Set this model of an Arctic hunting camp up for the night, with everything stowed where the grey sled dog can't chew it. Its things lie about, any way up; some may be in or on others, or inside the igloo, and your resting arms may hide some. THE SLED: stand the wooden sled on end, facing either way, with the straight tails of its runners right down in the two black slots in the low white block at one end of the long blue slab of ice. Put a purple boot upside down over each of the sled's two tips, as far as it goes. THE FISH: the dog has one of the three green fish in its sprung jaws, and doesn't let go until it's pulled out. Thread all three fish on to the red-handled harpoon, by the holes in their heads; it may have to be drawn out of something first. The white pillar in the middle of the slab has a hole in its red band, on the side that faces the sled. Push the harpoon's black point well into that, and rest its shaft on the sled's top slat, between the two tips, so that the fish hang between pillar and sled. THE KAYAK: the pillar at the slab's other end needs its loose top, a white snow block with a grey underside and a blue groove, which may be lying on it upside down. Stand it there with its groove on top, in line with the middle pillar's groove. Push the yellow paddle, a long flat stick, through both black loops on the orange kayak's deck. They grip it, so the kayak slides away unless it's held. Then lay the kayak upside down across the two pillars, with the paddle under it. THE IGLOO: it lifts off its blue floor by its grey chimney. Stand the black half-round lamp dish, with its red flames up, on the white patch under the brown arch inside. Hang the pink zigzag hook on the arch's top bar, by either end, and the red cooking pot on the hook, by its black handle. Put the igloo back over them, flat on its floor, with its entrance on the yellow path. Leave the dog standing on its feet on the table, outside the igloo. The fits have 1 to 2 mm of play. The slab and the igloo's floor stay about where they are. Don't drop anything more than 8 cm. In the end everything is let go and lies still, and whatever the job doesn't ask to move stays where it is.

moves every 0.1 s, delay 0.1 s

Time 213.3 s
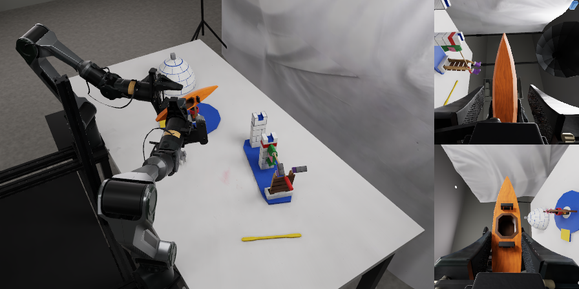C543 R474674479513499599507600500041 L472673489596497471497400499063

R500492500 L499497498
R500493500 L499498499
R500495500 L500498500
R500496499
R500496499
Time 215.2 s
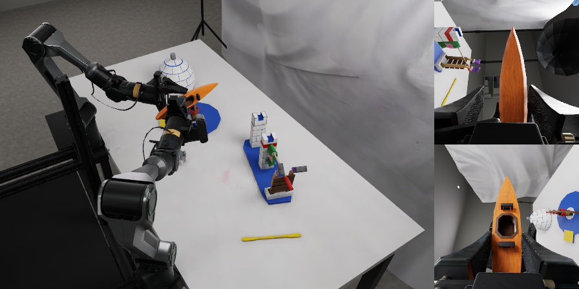C543 R474672479513497599508600502041 L479674486595497470496400498063

L515491495
L508492496
L504493497
L502493498
L502493498
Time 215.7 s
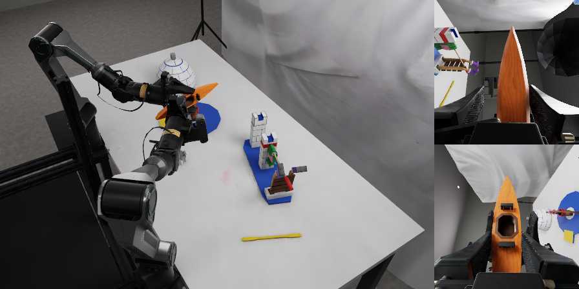C543 R474672479513497599508600502041 L482674486595497470496400498063

L502492498
L502492498
L501494499
L500497499
hold
hold
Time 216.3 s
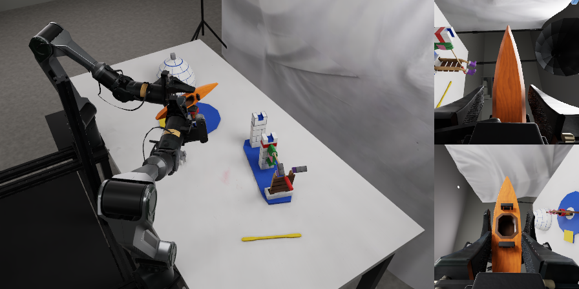C543 R474672479513497599508600502041 L482672485595495470495400499063

hold
hold
L500500501500500500467
L500500500500500500467
L500500500500500500482
